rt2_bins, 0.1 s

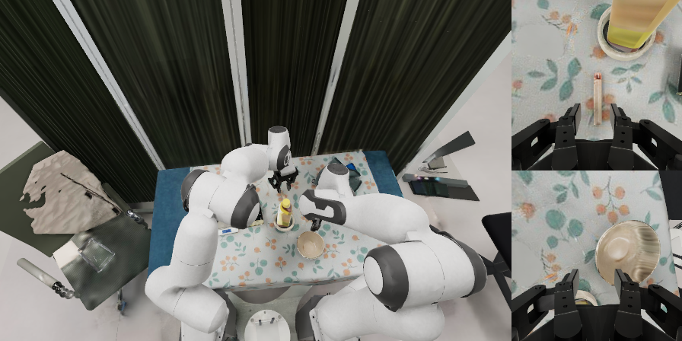R 326 -183 121, -20 9 -98, -94 25 21, 42. L 515 -63 67, -28 -13 -95, -36 93 -2, 36. Camera -116 24 1233, 53 3 -85, 3 -100 -2

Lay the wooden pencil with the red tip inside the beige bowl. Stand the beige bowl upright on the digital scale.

0 128 128 125 128 128 128 127 128 128 128 128 128 128 147
